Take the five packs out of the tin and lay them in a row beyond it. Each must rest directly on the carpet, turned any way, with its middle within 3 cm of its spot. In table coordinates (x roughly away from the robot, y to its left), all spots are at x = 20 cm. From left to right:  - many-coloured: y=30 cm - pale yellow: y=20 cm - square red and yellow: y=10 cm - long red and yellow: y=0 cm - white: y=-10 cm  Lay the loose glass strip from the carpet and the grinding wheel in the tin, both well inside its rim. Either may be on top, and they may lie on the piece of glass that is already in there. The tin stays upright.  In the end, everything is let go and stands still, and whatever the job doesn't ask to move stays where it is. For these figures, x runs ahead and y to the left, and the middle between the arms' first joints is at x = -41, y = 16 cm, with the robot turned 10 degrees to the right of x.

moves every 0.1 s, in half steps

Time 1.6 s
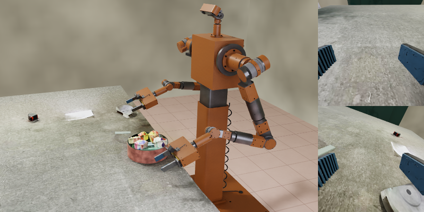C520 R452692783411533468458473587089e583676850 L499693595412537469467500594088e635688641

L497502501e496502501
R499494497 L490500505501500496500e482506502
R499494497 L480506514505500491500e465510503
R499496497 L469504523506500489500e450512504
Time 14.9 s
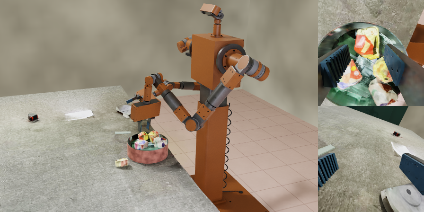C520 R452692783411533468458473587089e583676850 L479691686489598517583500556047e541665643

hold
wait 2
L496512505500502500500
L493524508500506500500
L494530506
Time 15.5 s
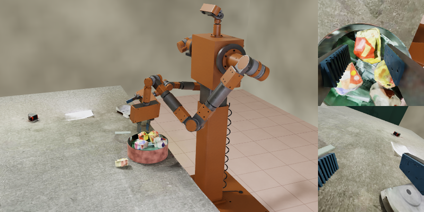C520 R452692783411533468458473587089e583676850 L478694687489598518584500554047e542666643

L494530504
L499518504
L499516502
L499520504
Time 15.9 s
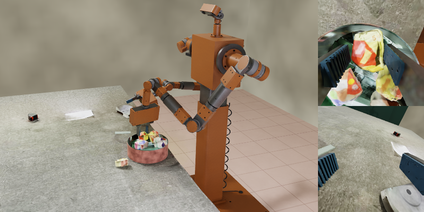C520 R452692783411533468458473587089e583676850 L477698688489598518584500554047e543667643

L499520502
L500510500
L499508502
L499510502
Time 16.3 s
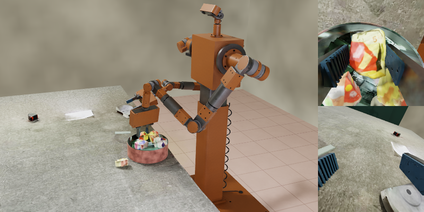C520 R452692783411533468458473587089e583676850 L477701688489598518584499554047e544668643

L499510502
L499510502
L499510502
L499510502
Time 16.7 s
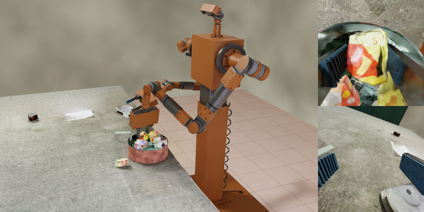C520 R452692783411533468458473587089e583676850 L477703689489598518584499554047e544668643

L499506502
hold
hold
hold
hold
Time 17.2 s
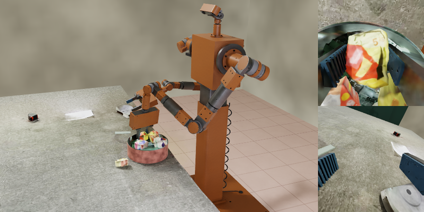C520 R452692783411533468458473587089e583676850 L477703689489598518584499554047e544668643

L500500500500500500460
L500500500500500500460
L500500500500500500462
L500500500500500500472
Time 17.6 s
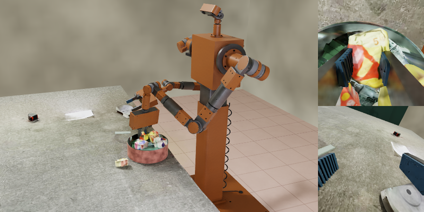C520 R452692783411533468458473587089e583676850 L477703689489598518584500554028e544668642

L500500500500500500472
L500500500500500500472
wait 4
L483484488500492500490e485488499
L442440460498474499490e455456497
L404390434497454501490e422420493
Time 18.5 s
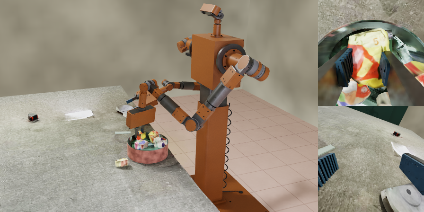C520 R452692783411533468458473587089e583676850 L469696683488598515576499565028e539663642

L393354430499446504490e411396494
L413358441501450503490e422398498
L444398467504468501490e451428502
L479456488502488501490e480468502
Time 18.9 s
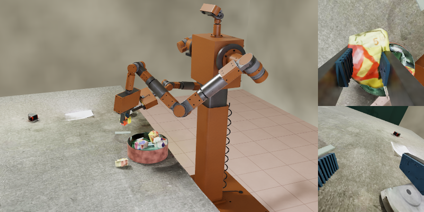C520 R452692783411533468458473587089e583676850 L454672673483598511554500584028e526646641

L496490499
hold
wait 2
L494512498500498500490e503502499
L476540496502490501490e505506498
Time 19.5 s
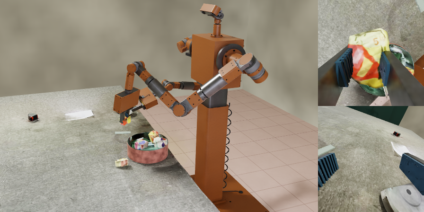C520 R452692783411533468458473587089e583676850 L452674673482598512552499585028e525646641

L459576490503482499490e507512498
L452608481501478498490e509514499
L453626471501474498490e511518498
L462634463499474497490e512518496
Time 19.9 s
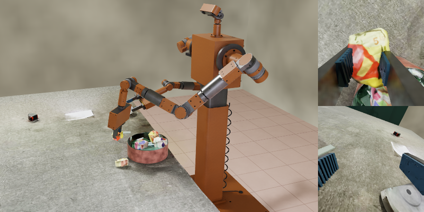C520 R452692783411533468458473587089e583676850 L442697669481598509537498593028e527649641

L472626460496478499490e511516498
L485604465496484499490e510514497
L495564479498492499490e507510498
L499524491e503504499
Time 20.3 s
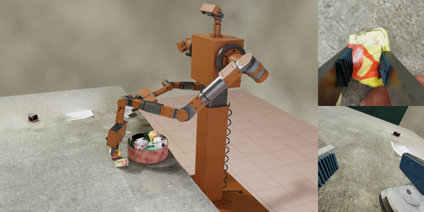C520 R452692783411533468458473587089e583676850 L440715663481598505527500596028e529651641

L499504497
hold
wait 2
L500502500500500500538
L500504500500500500538
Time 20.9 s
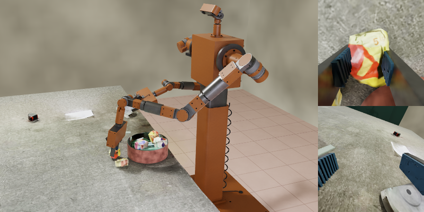C520 R452692783411533468458473587089e583676850 L439716663481598505527500596039e529651640

L500502500500500500532
L500500500500500500520
L500500500500500500508
hold
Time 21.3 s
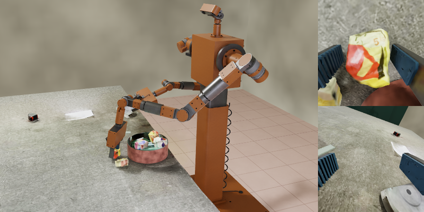C520 R452692783411533468458473587089e583676850 L439716663481598505527500596065e529651640

hold
L504488501e500500500
L515456505499502497500e499498497
L527420507499506496500e495494496
L535404504499510496500e495492496
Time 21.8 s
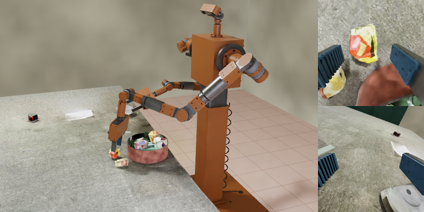C520 R452692783411533468458473587089e583676850 L444704664483598505530500595065e529651640

L536412500498510495500e495494496
L525442500499506497500e497494497
L508476501e499500497
L501496498
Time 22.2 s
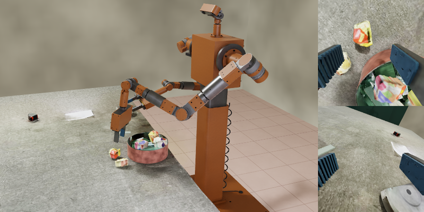C520 R452692783411533468458473587089e583676850 L447694664485599505534500594065e528650639

L501500498
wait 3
L516498503499504497500e506508502
L560496511494514492500e517524506
L605492516493524485500e531542509
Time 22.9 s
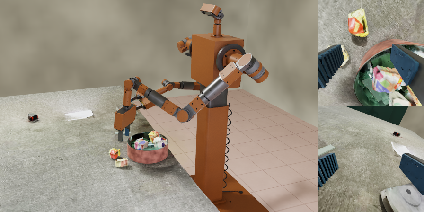C520 R452692783411533468458473587089e583676850 L456693664490599503540501592065e530653640

L629490514493528483500e539548510
L622490509493526485500e537546509
L583494504495518490500e525530507
L533498503499508496500e509512503
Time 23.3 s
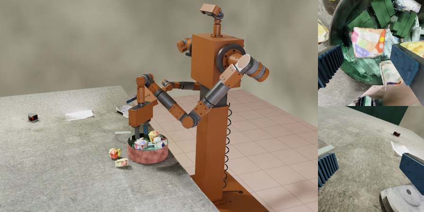C520 R452692783411533468458473587089e583676850 L477691666500600500554500584065e537660642

L506500500
hold
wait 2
L497526501e508508496
L492576504500504500500e522524491
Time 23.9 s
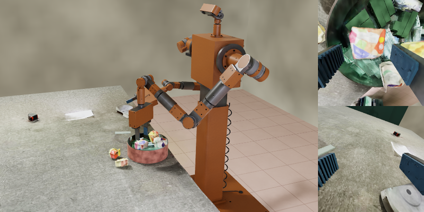C520 R452692783411533468458473587089e583676850 L476695666500600501555500583065e538662641

L496588501e526526488
L503546499e515514495
L503510499
hold
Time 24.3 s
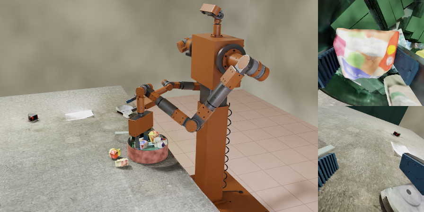C520 R452692783411533468458473587089e583676850 L477704666501600500556499583065e541665640

hold
hold
L500500500500500500460
L500500500500500500460
L500500500500500500460
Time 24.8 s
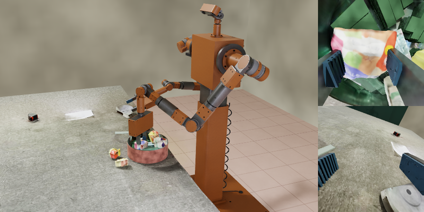C520 R452692783411533468458473587089e583676850 L477704666501600500556499583043e541665640

L500500500500500500460
L500500500500500500460
L500500500500500500460
L500500500500502500460
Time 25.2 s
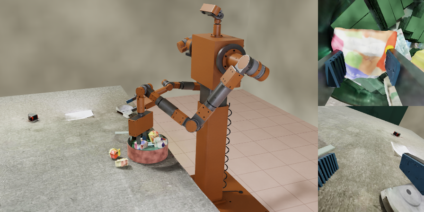C520 R452692783411533468458473587089e583676850 L477704666501600500556499583041e541665640

hold
hold
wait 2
L495474485500496500490e489490494
L488426457500490500490e472470484
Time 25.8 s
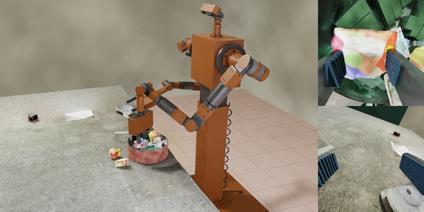C520 R452692783411533468458473587089e583676850 L477702665501600500556499583041e540664640

L485416452500490500490e468464482
L491454478e482480490
L496490494
hold
